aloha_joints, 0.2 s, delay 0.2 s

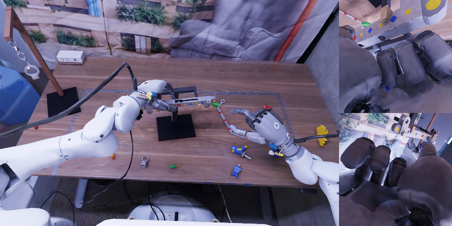R joints -62 -44 2 -84 -64 61 -52, 456 -182 260, 48 79 -37, -51 -9 -86, 41, tips -52 -139 241, -50 -191 241, -19 -135 143, 4 -133 146, 21 -137 140. L joints 14 58 60 -142 8 59 -11, 526 30 242, 7 -34 -94, 98 18 1, 41, tips -83 142 217, -84 194 218, -35 141 113, -14 141 109, 7 145 107. Camera 30 10 881, 58 4 -81, 6 -100 0
[0.246, 1.007, 1.047, -2.471, 0.144, 1.024, -0.190, 0.43, -0.083, 0.142, 0.217, -0.084, 0.194, 0.218, -0.035, 0.141, 0.113, -0.014, 0.141, 0.109, 0.007, 0.145, 0.107, -1.084, -0.763, 0.037, -1.463, -1.118, 1.060, -0.911, 0.43, -0.052, -0.139, 0.241, -0.050, -0.191, 0.241, -0.019, -0.135, 0.143, 0.004, -0.133, 0.146, 0.021, -0.137, 0.140]

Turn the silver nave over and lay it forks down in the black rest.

[0.238, 0.990, 1.060, -2.463, 0.153, 1.031, -0.194, 0.22, -0.078, 0.151, 0.215, -0.079, 0.183, 0.216, -0.035, 0.141, 0.113, -0.014, 0.141, 0.109, 0.007, 0.145, 0.107, -1.084, -0.763, 0.037, -1.463, -1.118, 1.060, -0.911, 0.42, -0.052, -0.139, 0.241, -0.050, -0.192, 0.241, -0.019, -0.135, 0.143, 0.004, -0.133, 0.146, 0.021, -0.137, 0.140]
